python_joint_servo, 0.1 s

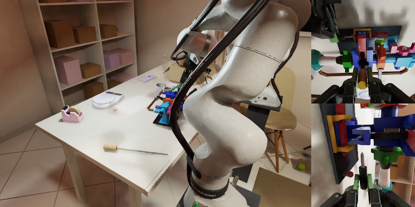R joints 48 27 19 -145 -125 106 79, 354 -82 66, 93 21 -30, 29 6 95, 14. L joints -124 23 67 -122 -6 137 114, 346 0 200, 31 7 -95, -21 98 0, 17. Camera -104 936 642, 49 -73 -48, -83 -55 -1
right.servo_j([0.846, 0.471, 0.324, -2.530, -2.178, 1.859, 1.383])
right.gripper.move(0.014)
left.servo_j([-2.167, 0.406, 1.173, -2.124, -0.100, 2.392, 1.991])
left.gripper.move(0.017)

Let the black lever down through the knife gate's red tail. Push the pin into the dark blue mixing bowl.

right.gripper.move(0.000)
left.servo_j([-2.153, 0.418, 1.153, -2.137, -0.117, 2.417, 1.994])
left.gripper.move(0.000)
